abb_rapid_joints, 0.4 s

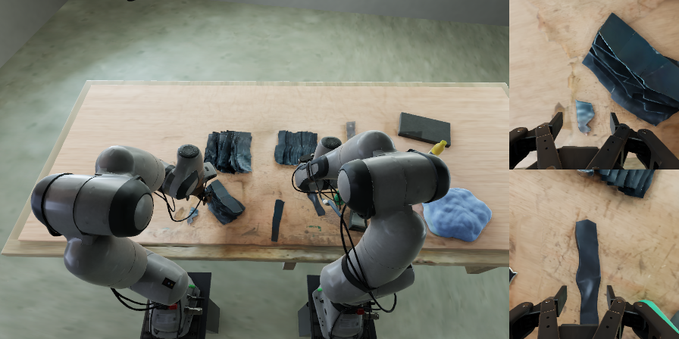R joints 13 9 -5 -150 2 159 -15, 425 -251 50, -1 0 -100, 34 -94 -1, 60. L joints -23 -5 14 -161 16 152 -10, 353 261 80, -3 11 -99, -24 -97 -10, 72. Camera -174 -15 1178, 53 2 -85, 2 -100 -1
T_ROB_R: MoveAbsJ [13.0,8.7,-5.2,-150.4,2.1,158.6,-14.8], vmax, fine, tool0;
T_ROB_R: g_MoveTo 60.1;
T_ROB_L: MoveAbsJ [-22.9,-5.1,14.3,-161.2,15.9,152.3,-9.7], vmax, fine, tool0;
T_ROB_L: g_MoveTo 71.6;

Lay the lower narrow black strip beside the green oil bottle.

T_ROB_R: g_MoveTo 59.6;
T_ROB_L: MoveAbsJ [-22.8,-5.8,14.2,-161.7,16.9,152.3,-9.9], vmax, fine, tool0;
T_ROB_L: g_MoveTo 72.3;
